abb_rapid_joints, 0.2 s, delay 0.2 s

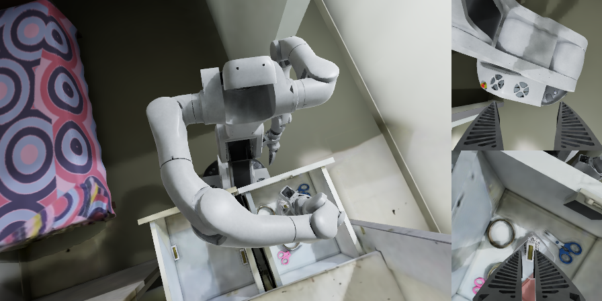R joints 26 9 -114 -82 4 42 61, 87 155 117, 1 -1 -100, -61 79 -1, 24. L joints 155 -4 -4 -111 72 -6 -22, -214 184 -268, 37 -15 -92, -90 -31 -31, 119. Base. Camera 20 -102 1055, -23 3 -97, 14 99 0
T_ROB_R: MoveAbsJ [25.9,8.5,-113.6,-82.1,4.3,42.0,61.0], vmax, fine, tool0;
T_ROB_R: g_MoveTo 23.6;
T_ROB_L: MoveAbsJ [154.5,-3.7,-3.7,-110.8,72.3,-6.5,-21.6], vmax, fine, tool0;
T_ROB_L: g_MoveTo 118.6;
Set_base [0.0,0.0,0.0];

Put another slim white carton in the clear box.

T_ROB_R: MoveAbsJ [29.7,2.2,-113.0,-86.0,2.4,52.1,61.3], vmax, fine, tool0;
T_ROB_R: g_MoveTo 25.4;
Set_base [-0.1,-0.1,0.0];
